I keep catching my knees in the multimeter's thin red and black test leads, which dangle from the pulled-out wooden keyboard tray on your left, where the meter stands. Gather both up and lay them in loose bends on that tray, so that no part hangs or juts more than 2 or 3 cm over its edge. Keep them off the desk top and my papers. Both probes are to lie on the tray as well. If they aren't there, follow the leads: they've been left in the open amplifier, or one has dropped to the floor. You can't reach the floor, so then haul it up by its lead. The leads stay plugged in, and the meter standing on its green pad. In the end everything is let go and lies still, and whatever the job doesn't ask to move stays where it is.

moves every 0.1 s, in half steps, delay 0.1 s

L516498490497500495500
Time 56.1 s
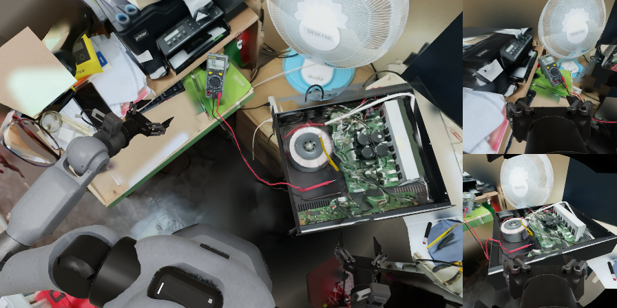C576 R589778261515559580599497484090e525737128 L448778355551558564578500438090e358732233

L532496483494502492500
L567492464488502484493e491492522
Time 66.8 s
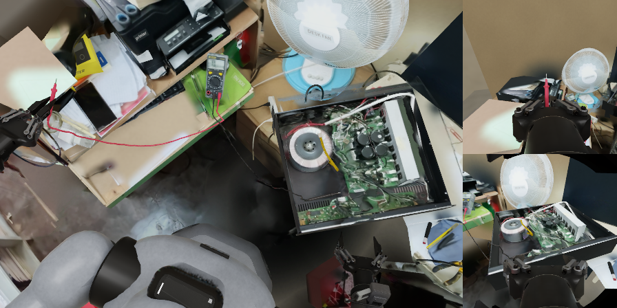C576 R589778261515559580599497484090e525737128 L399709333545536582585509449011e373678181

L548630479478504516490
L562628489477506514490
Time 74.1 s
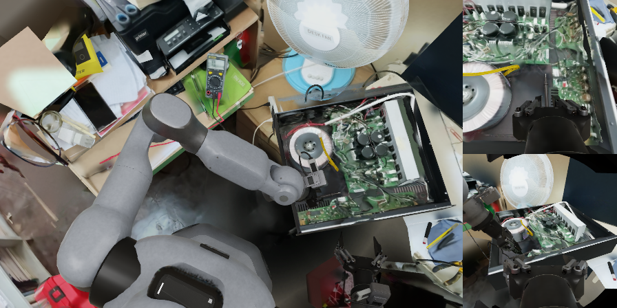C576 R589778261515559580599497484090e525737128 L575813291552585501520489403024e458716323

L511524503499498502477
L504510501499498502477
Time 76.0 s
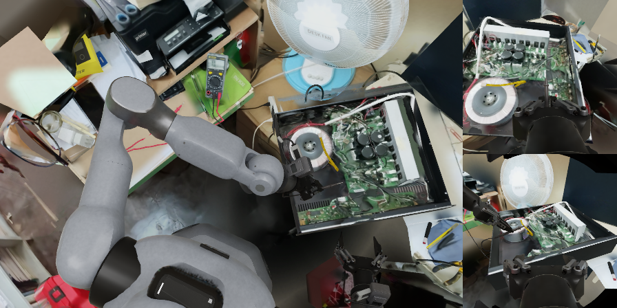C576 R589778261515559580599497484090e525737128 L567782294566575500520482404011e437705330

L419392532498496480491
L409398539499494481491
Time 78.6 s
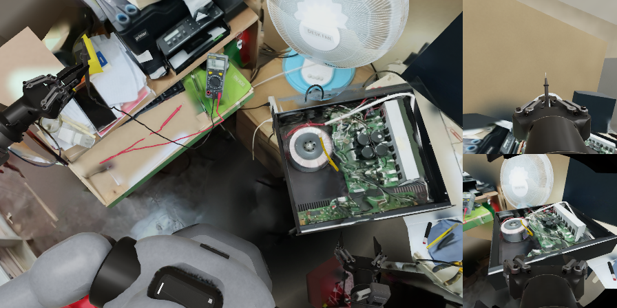C576 R589778261515559580599497484090e525737128 L426670338572499569568482429011e358690198

L391444509514478489491e519502470
L421462507509484492491
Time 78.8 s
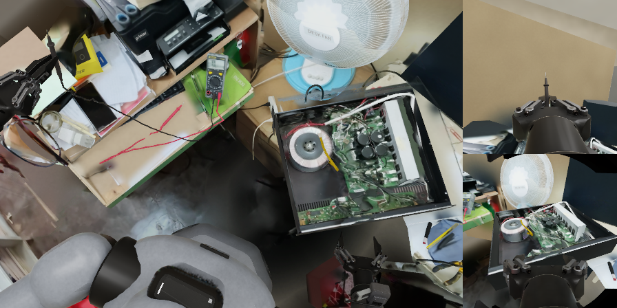C576 R589778261515559580599497484090e525737128 L414664339566492575573483434011e361691195

L447472503506490495491
L475484501503496497491
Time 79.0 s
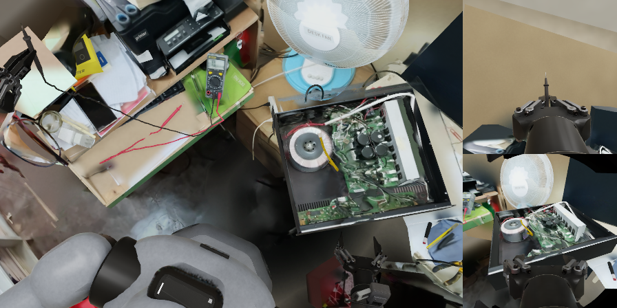C576 R589778261515559580599497484090e525737128 L407661340562489578576483437011e362691193

L490492499
hold
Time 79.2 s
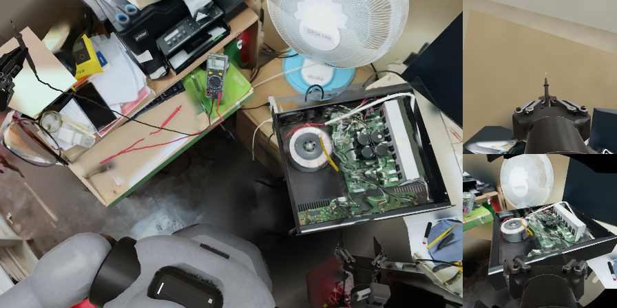C576 R589778261515559580599497484090e525737128 L405660340561488579577482438011e362691193

hold
hold
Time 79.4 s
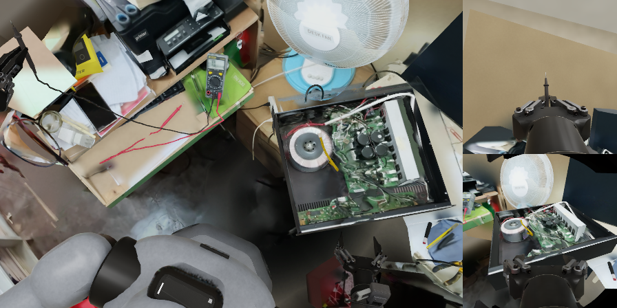C576 R589778261515559580599497484090e525737128 L405659340561488578576482438011e362691193

hold
hold
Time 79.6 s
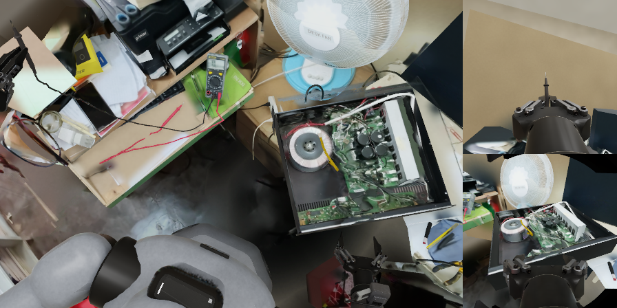C576 R589778261515559580599497484090e525737128 L405659340561488578576482438011e362691193

hold
hold
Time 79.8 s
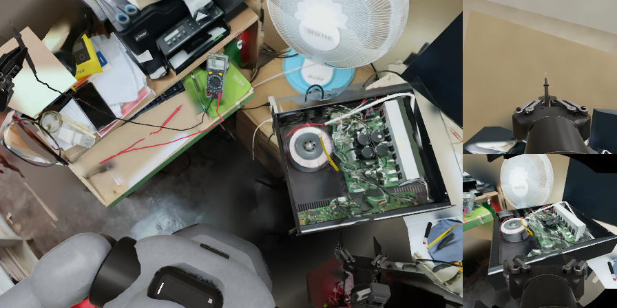C576 R589778261515559580599497484090e525737128 L405659340561488578576482438011e362692193

hold
L497524497496498507491
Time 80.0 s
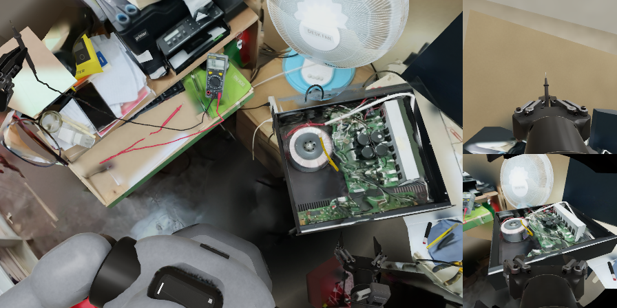C576 R589778261515559580599497484090e525737128 L405659340561488578576482438011e362691193

L493546494492496514491
L489584488485494523491
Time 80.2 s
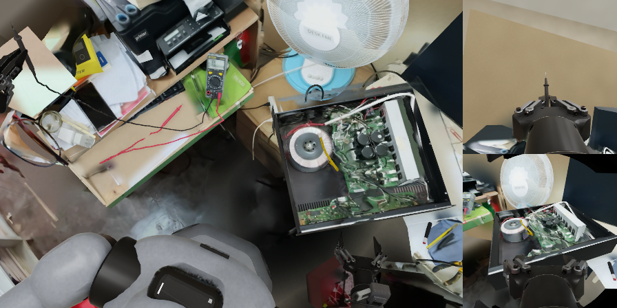C576 R589778261515559580599497484090e525737128 L404662339560491579578484439011e363691191

L486608483481492528491
L482622482479492529491
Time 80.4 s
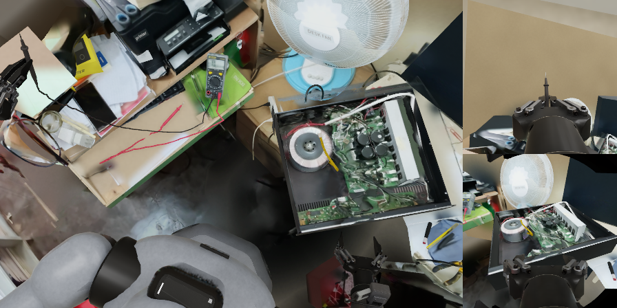C576 R589778261515559580599497484090e525737128 L402674338558503582581489443011e366688187

L485626481478494531491
L496630480476496530491e523452478
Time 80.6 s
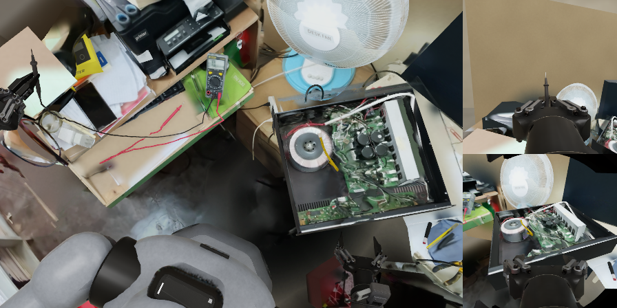C576 R589778261515559580599497484090e525737128 L400684336555513582583493445011e369686185

L506632479477498529491e522450484
L523634478477500527491
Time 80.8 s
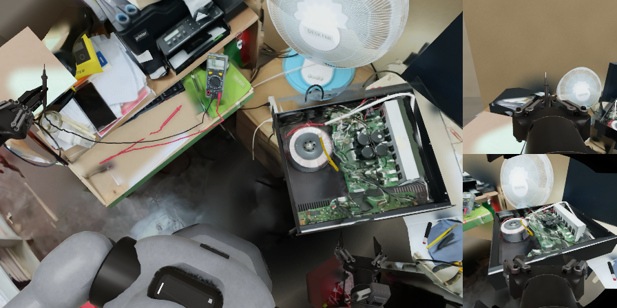C576 R589778261515559580599497484090e525737128 L400697335552525582585498447011e371682183

L537632475476502524491
L554630481477504520491
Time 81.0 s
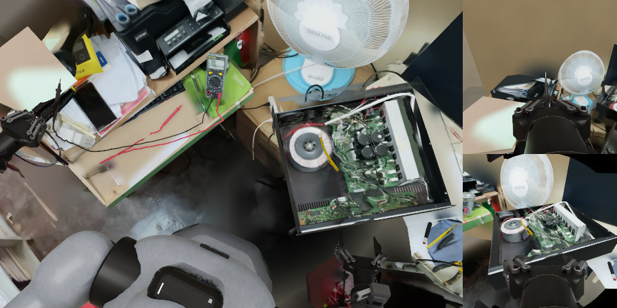C576 R589778261515559580599497484090e525737128 L401710332549536579585502447011e372678182

L562628489478506518491
L573626499476510516491
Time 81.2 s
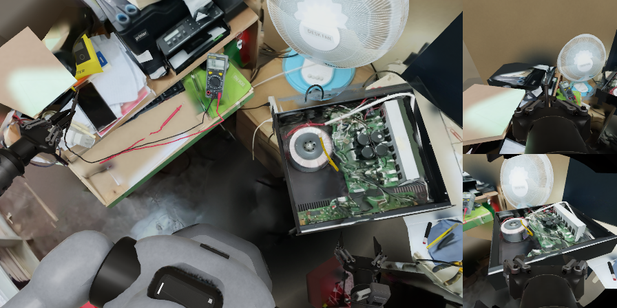C576 R589778261515559580599497484090e525737128 L406723331546546576584505446011e370675184

L577622508477512514491e430466600
L580618520477512514491e419476632
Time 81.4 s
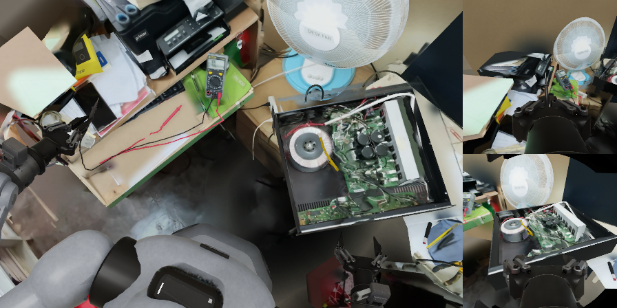C576 R589778261515559580599497484090e525737128 L412736332545554571583505444011e365673192

L580618524477512514491
L581612529480512511491
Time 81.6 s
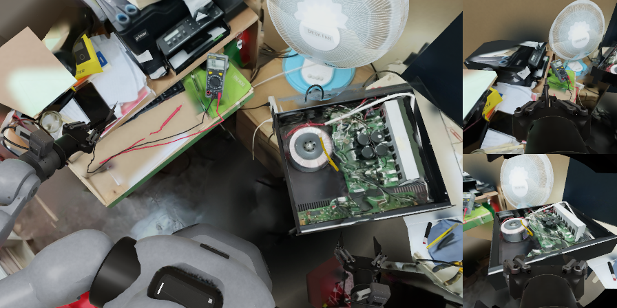C576 R589778261515559580599497484090e525737128 L420748335544562565580505441011e356672206

L578610532480510511491
L571612536480508513491e466522698
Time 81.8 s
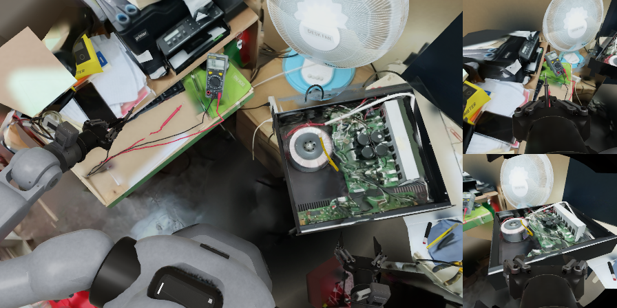C576 R589778261515559580599497484090e525737128 L428759338544568559578504438011e350674224

L572612538479508515491e490526702
L566614538480506517491
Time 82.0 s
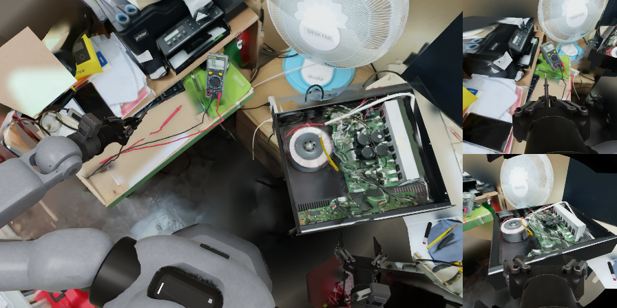C576 R589778261515559580599497484090e525737128 L435770342542574553577502436011e347677243

L565610542485506516491
L559606541485504516491
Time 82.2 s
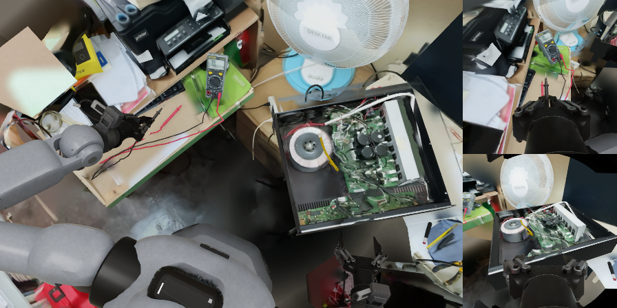C576 R589778261515559580599497484090e525737128 L442781347538580547575503434011e348682263

L554604541485504516491
L547584537490502512491
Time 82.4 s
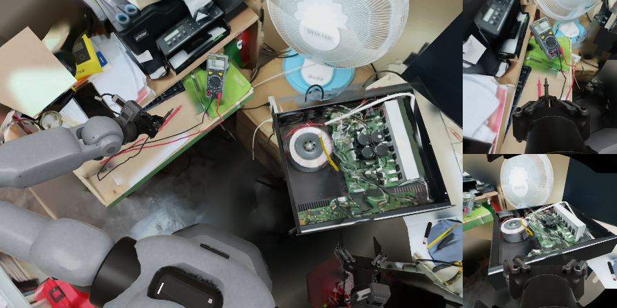C576 R589778261515559580599497484090e525737128 L448792351534584542574503433011e353688278

L536566532495500509491
L531558528495500509491
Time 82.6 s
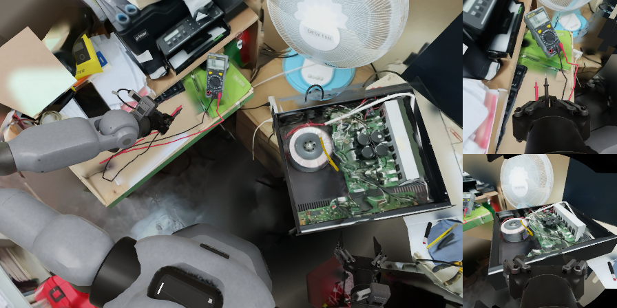C576 R589778261515559580599497484090e525737128 L453800354531587539574504433011e358693289

L536556527496500507491
L532550526496500505491
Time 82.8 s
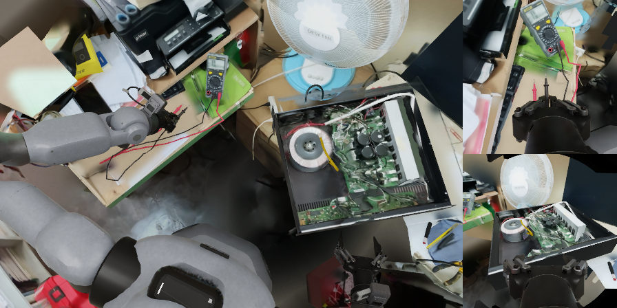C576 R589778261515559580599497484090e525737128 L457805357529588538574504432011e363696295

L529546523496500505491
L514528517496500505517
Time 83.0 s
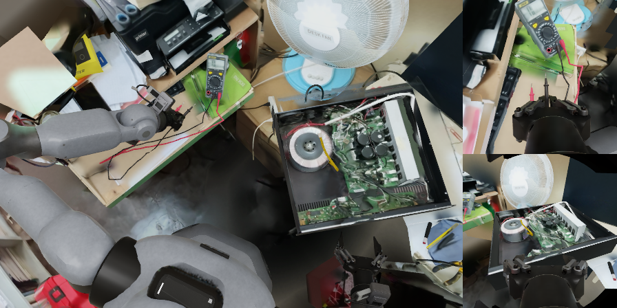C576 R589778261515559580599497484090e525737128 L460810360528589536574504432011e367699300

L503512505499500502517
L498502501500500500514
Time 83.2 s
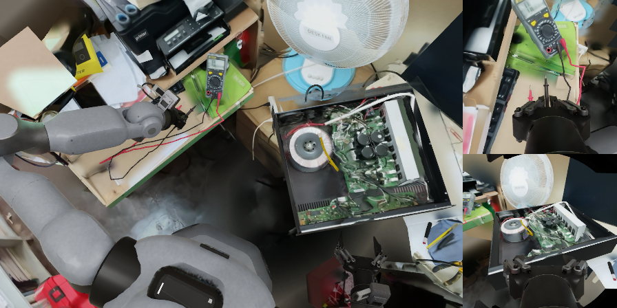C576 R589778261515559580599497484090e525737128 L461812361527590535574505432017e369701303

hold
hold
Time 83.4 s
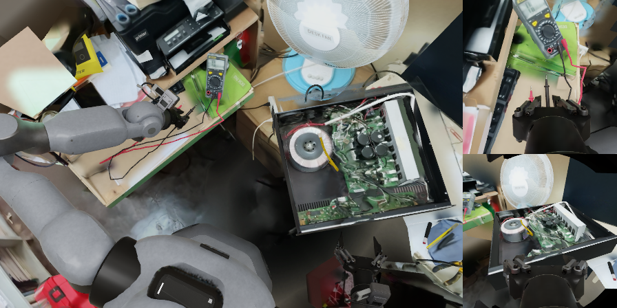C576 R589778261515559580599497484090e525737128 L461812361527590535574504433026e369701302

hold
hold
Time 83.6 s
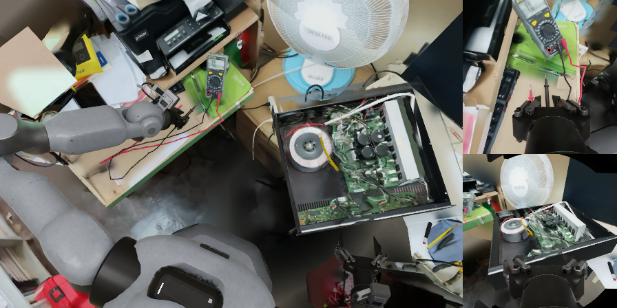C576 R589778261515559580599497484090e525737128 L461813361527590535574504432026e369700302

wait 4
L495478490
L487454481
L489434466498492499506
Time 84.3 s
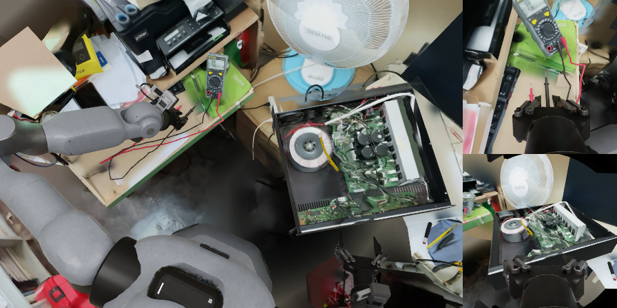C576 R589778261515559580599497484090e525737128 L459810359526590535573505432026e368699301

L492430452496484499506
L504442430489468495508
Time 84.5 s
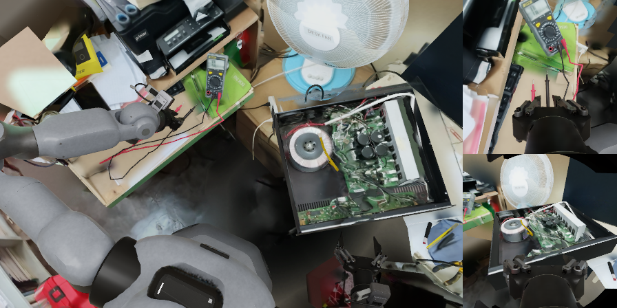C576 R589778261515559580599497484090e525737128 L457804356524591535577504436029e365697298

L508454417483454495505
L513460408481452494508
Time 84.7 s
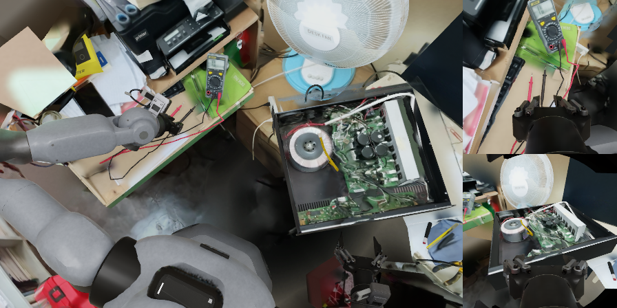C576 R589778261515559580599497484090e525737128 L456799348520592533586500448033e363696296

L512460412483452495506
L511462409483450495508
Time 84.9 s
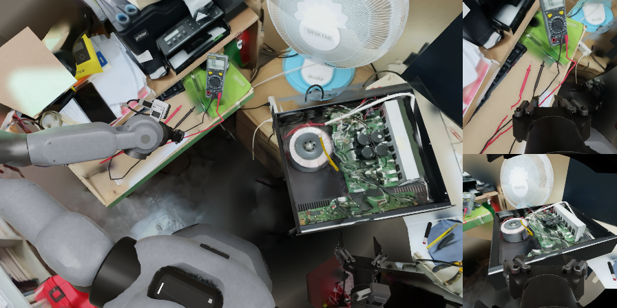C576 R589778261515559580599497484090e525737128 L457796339515594530594496466037e363696296

L512462410483452495505
L512462412482452497507
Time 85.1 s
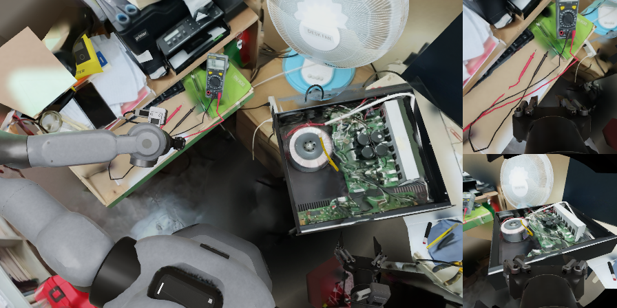C576 R589778261515559580599497484090e525737128 L457792330511596526599493485042e364696297

L511462414482452497505
L512470431485464495506
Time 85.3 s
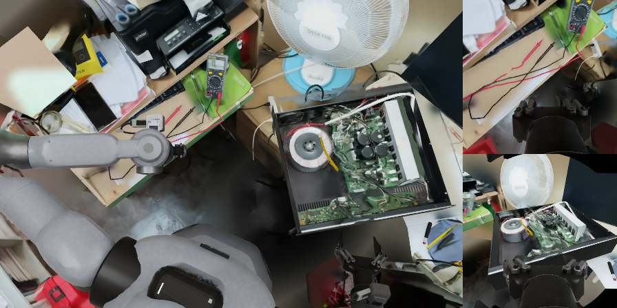C576 R589778261515559580599497484090e525737128 L457789321507597521600492505045e365696298

L510476447489474495500
L504486474496486499500
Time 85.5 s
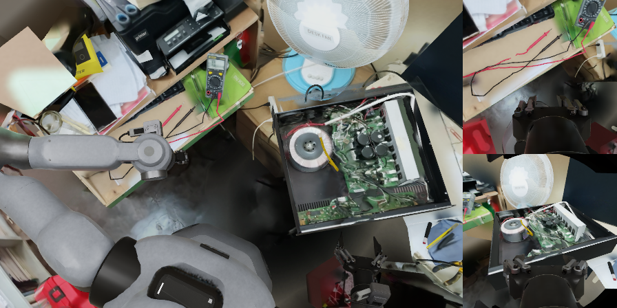C576 R589778261515559580599497484090e525737128 L458786314506598517598491518049e365696299

L502494492
hold
